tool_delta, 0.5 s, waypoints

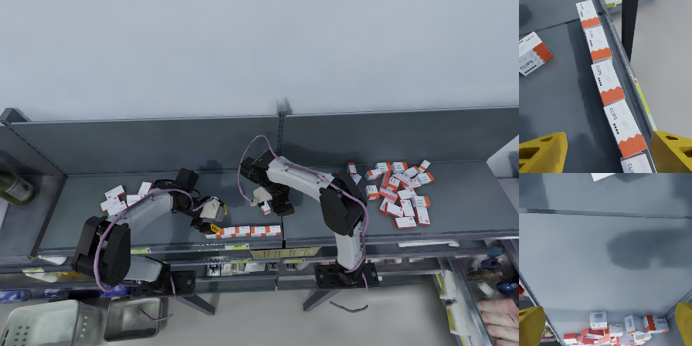R 85 849 433, 38 92 12, -16 -6 99, 87. L -143 860 352, 73 67 -13, -22 6 -97, 56. Camera 953, -1 84 54, 100 1 0

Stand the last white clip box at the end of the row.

R355490504491547591507 L548423551470443552501
